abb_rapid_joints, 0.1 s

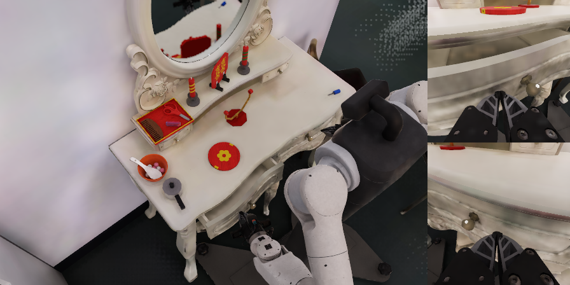R joints 29 41 -90 -109 32 -15 -2, 229 -280 73, 79 29 -54, 34 -94 0, 0. L joints -26 63 87 -110 -13 -13 -6, 183 232 58, 79 -29 -54, -34 -94 1, 0. Camera -124 614 1357, 41 -33 -85, -63 -77 0
T_ROB_R: MoveAbsJ [29.0,41.0,-89.9,-109.4,31.5,-14.8,-2.0], vmax, fine, tool0;
T_ROB_R: g_MoveTo 0.0;
T_ROB_L: MoveAbsJ [-26.2,63.0,87.3,-110.3,-13.4,-12.9,-6.4], vmax, fine, tool0;
T_ROB_L: g_MoveTo 0.0;

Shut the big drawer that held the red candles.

T_ROB_L: MoveAbsJ [-28.1,62.7,87.3,-110.4,-13.9,-11.5,-6.6], vmax, fine, tool0;
